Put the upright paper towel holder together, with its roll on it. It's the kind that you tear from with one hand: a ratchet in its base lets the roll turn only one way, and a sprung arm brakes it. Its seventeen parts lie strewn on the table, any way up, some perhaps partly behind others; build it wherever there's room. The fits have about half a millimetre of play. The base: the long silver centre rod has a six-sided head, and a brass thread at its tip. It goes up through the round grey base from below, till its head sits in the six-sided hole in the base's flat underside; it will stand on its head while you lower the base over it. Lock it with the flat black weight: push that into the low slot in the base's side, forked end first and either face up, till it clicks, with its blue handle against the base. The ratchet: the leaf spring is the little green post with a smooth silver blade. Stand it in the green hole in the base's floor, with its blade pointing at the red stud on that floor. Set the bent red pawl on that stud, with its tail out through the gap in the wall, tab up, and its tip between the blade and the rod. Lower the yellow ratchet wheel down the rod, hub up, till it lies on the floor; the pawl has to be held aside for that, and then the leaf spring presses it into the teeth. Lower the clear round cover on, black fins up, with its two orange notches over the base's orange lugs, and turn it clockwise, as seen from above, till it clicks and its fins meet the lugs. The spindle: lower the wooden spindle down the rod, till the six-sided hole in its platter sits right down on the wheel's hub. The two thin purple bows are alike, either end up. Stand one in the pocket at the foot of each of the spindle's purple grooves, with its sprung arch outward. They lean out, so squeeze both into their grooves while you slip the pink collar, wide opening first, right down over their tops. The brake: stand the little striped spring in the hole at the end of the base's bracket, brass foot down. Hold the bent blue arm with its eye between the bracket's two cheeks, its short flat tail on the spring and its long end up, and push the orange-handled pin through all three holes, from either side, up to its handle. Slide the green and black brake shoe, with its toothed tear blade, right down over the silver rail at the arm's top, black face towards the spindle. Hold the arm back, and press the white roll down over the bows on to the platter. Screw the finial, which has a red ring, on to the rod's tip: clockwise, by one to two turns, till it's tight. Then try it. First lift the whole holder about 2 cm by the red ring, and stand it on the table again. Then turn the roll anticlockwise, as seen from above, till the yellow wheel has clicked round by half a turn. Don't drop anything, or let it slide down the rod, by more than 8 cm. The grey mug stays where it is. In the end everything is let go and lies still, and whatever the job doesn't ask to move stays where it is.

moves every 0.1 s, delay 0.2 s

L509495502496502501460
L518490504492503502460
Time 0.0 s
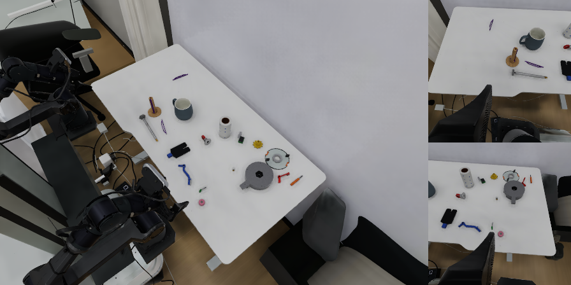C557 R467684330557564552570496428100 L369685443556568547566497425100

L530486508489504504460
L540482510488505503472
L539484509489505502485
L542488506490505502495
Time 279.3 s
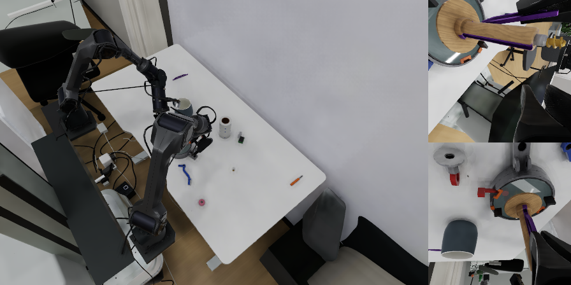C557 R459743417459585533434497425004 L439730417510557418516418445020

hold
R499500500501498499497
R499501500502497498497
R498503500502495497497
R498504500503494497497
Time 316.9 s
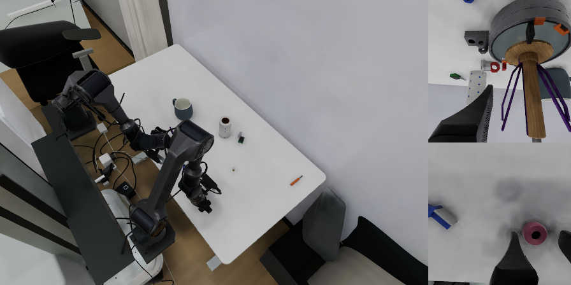C557 R482770352513598512569500428050 L452746418542571556419502559098

R501502504
R501502504
R501502504
R500501503
hold
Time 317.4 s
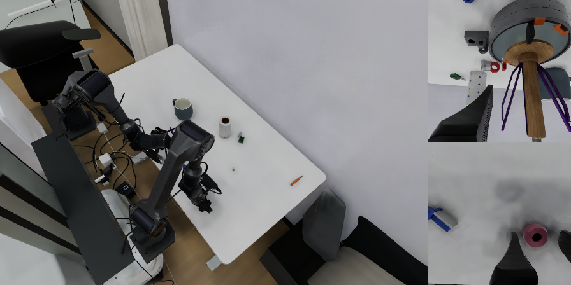C557 R482770353513598513569500427050 L452746418542571556419502559098

hold
R500500500500500500460
R500500500500500500460
R500500500500500500463
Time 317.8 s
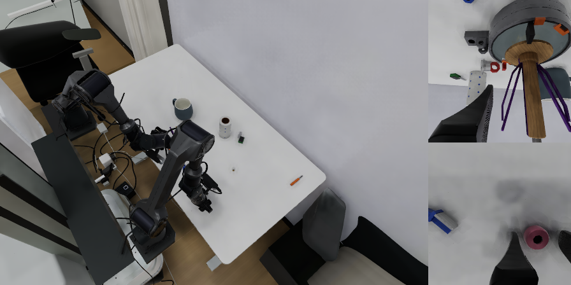C557 R482770353513598513569501427036 L452746418542571556419502559098

R500500500500500500474
R500500500500500500474
R500500500500500500474
hold
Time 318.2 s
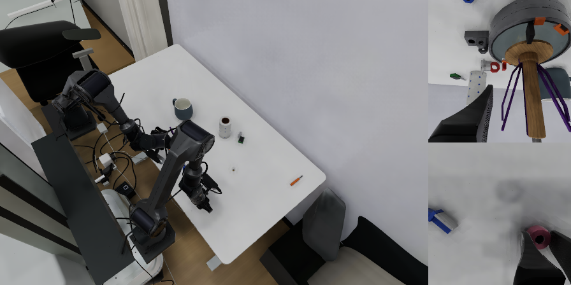C557 R482770353513598513569501427026 L452746418542571556419502559098

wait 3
R500492501 L499501500
R499485501 L499501500499499500500
R502474510501499500490
R503468516502499500490
R502472514
R502473518502500501490
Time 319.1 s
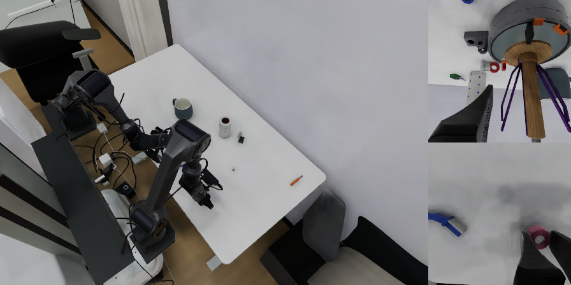C557 R484764357514598516570502428026 L452746418542571556419502559098

R504471523503500500490
R505467528504500500490
R503476520
R501474518502500501490
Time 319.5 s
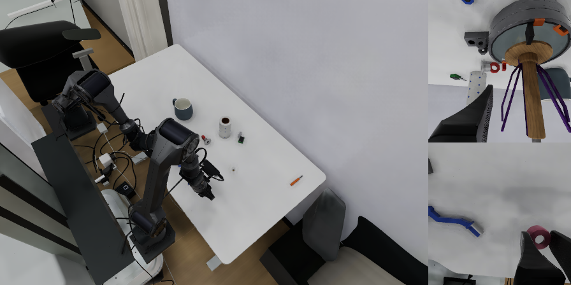C557 R485755364514597519571504429026 L452746418542572556419502559098

R500470519502499501490
R500464523503499500490
R500473517
R498475519501499501490
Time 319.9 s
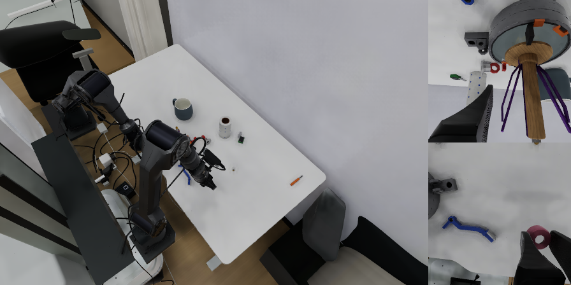C557 R485746372513596523572506431026 L452746418542572556419502559098

R496474523501498501490
R495470529501497501490
R492472534501497502490
R491476536500498503490
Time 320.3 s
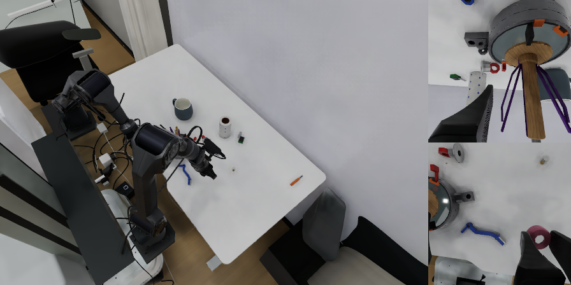C557 R485738380513596525574508433026 L452746418542572556419502559098

R489478537499498503490
R491486525
R488487523498499503490
R486486525497498502490
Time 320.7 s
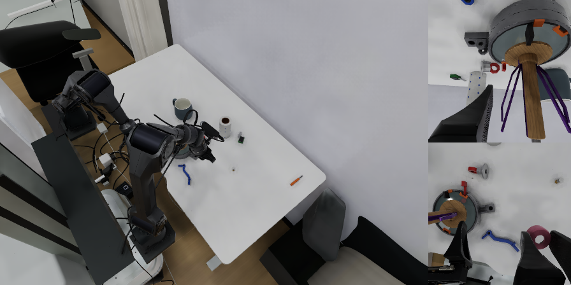C557 R482731393511596527575510435026 L452746418542572556419502559098

R485482531497498502490
R488487523497498502490
R486486520497499502490
R483484522497498501490
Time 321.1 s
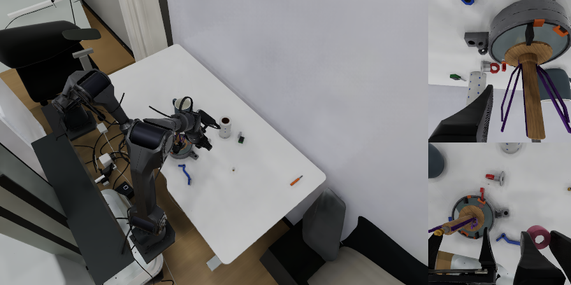C557 R478726402508596526577510437026 L452746418542572556419502559098

R480479527497499501490
R484484520497499501490
R482486518496499501490
R477487518496499501490
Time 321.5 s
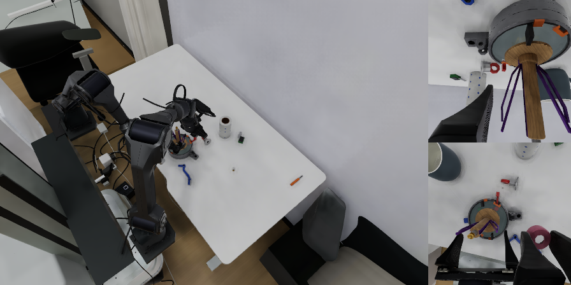C557 R473721411507597524578510438026 L452746418542572556419502559098

R476486519496499500490
R472496517495499500490
R474505512493499500490
R477511507493500500490
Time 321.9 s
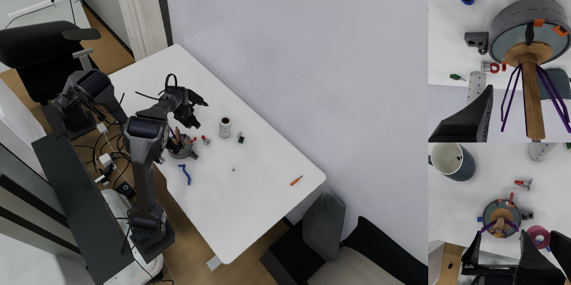C557 R465717418506597522579508439026 L452746418542572556419502559098

R482511504493500499490
R486509502495500499490
R490508501496500499490
R493506500497500499490
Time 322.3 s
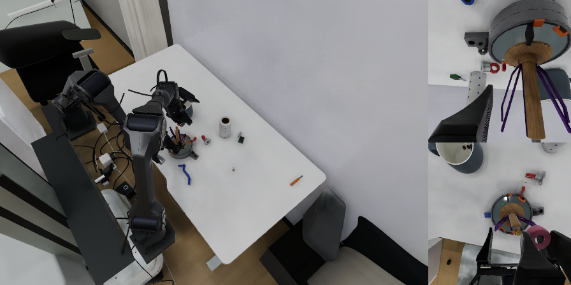C557 R458722421507599515579504439026 L452746418542572556419502559098

R494505499497500499490
R495504499
R494504499497500500490
R495505499
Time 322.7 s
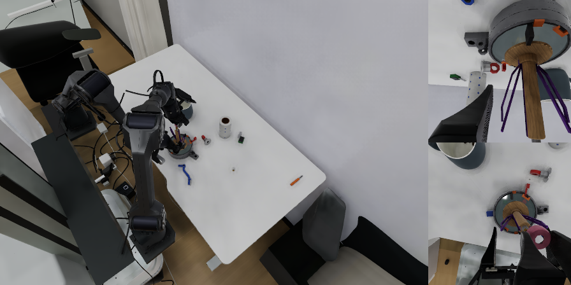C557 R456725422507599514579502439026 L452746418542572556419502559098

R496504499
R497501498
R499499498
R500498499
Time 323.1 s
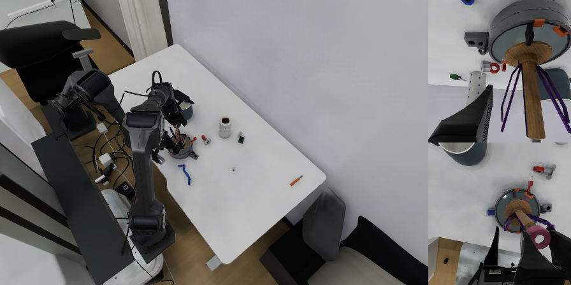C557 R454727422507599512580501439026 L452746418542572556419502559098

R500497499
R500497498
R500498498
R500498499
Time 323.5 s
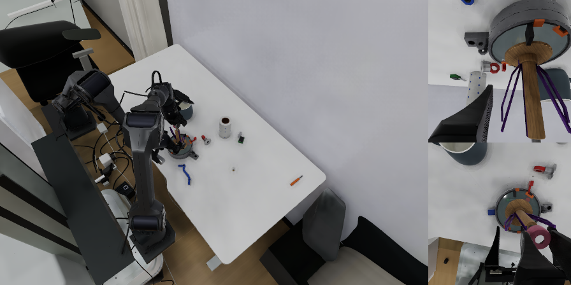C557 R454726422507599512579501439026 L452746418542572556419502559098

hold
hold
hold
hold
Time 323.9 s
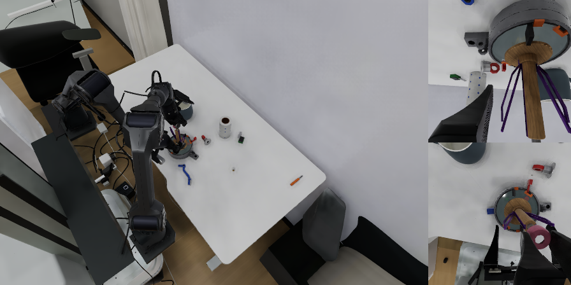C557 R454726422507599511579501439026 L452746418542572556419502559098

R501502500
R501505500
R501506500
R501509498
R501511497500500499490
R501511497
R501509498
R500507499
R500507499
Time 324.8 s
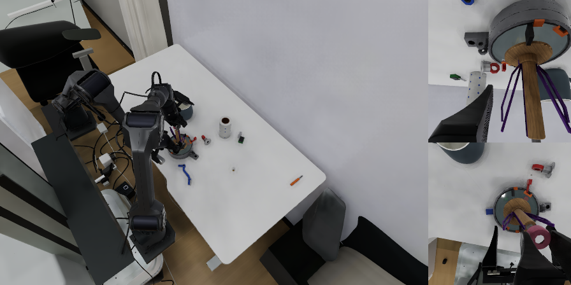C557 R454728421508599511579500439026 L452746418542572556419502559098

R500507498
R500507498
R500505499
R500503499
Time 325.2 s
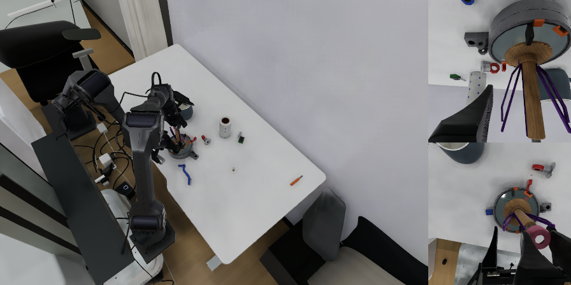C557 R454728421508599511579500439026 L452746418542572556419502559098

hold
hold
hold
hold
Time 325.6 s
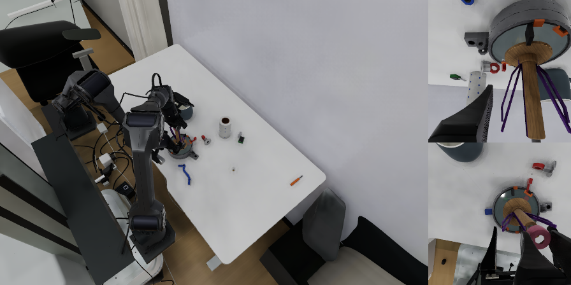C557 R454729421508599511579500439026 L452746418542572556419502559098

R501500501
hold
R501501501
R502502501501500500490
R502503501
R501504501
R501504500
R501505500
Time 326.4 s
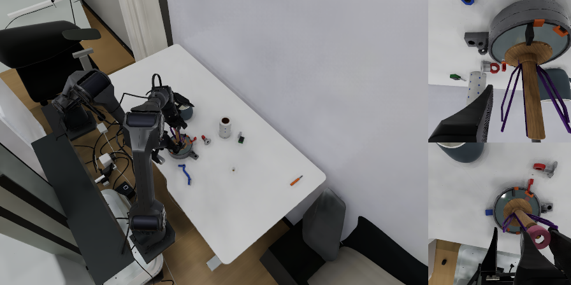C557 R454730421508599512580501439026 L452746418542572556419502559098

R501505500
R501505500
R501505499
R501504499
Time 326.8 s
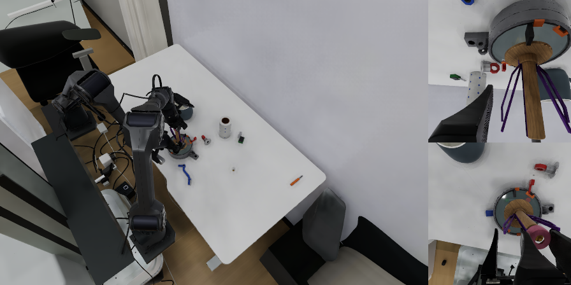C557 R454731421508599512580501440026 L452746418542572556419502559098

R501503500
hold
hold
hold
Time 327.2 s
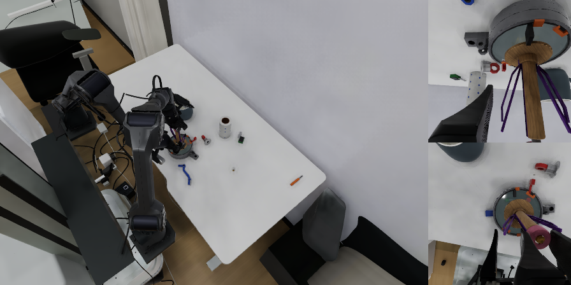C557 R454732421508599512580501440026 L452746418542572556419502559098

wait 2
L502504503
L504507506500499500500
L506510507
L507511508501500500500
L508511506
L507510505
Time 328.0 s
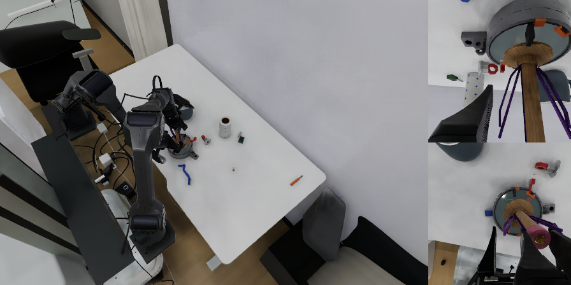C557 R454732421508599512580500440026 L452748420541572556418502557098

L506507502
L505506502501501499500
L506506502
L506508504
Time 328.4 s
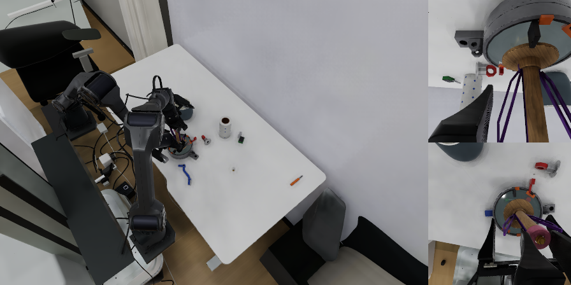C557 R454732421508599512580500440026 L454750422541572557417502556098

L505506503
L504504502501501500460
L503502500501501500460
L502502499501501500460
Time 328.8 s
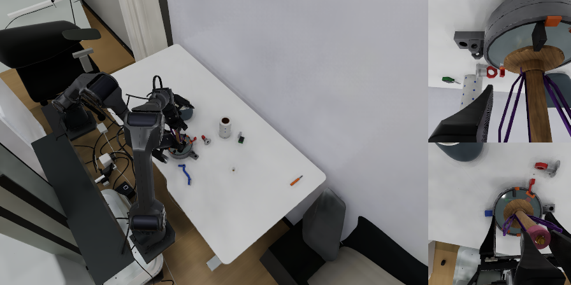C557 R454732421508599512580500440026 L454751423541571557417503556085

L502502499501501500461
L502502499501501500474
L501501499501501500489
hold
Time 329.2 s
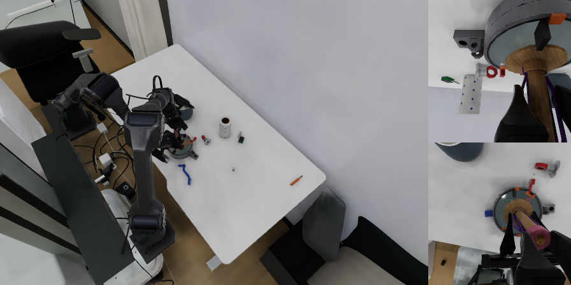C557 R454732421508599512580501440026 L455752423541571557417503556030

hold
hold
hold
hold
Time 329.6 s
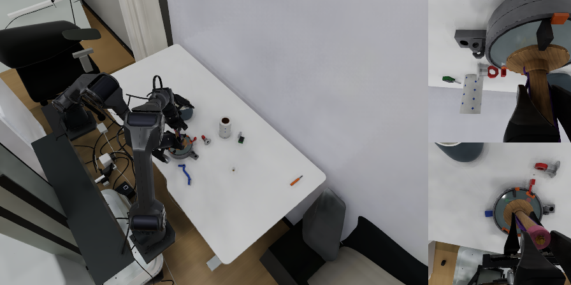C557 R454732421508599512580501440026 L455752423542571557417503556030

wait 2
R500501500
R501503500
R501505500
R501507500
R500508500
R500510500
R500509500
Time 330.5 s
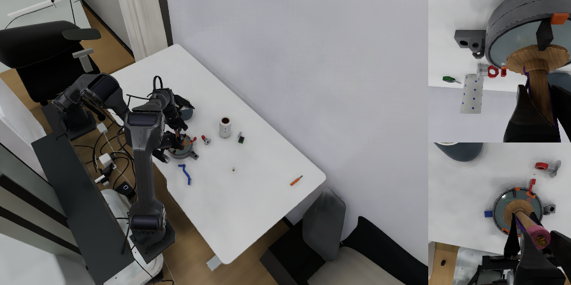C557 R454734421508599512580500440026 L455752423542570558418503557030

R500509499
R500508498
R500508498
R500506499
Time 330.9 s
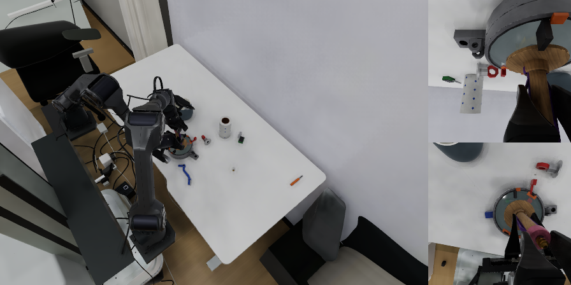C557 R454735421508599512579501439026 L455752423542570558418502557030

R501503499
R501503498
R501503498
R500503499
R500503499
R500503498499500500514 L500501500499500500522
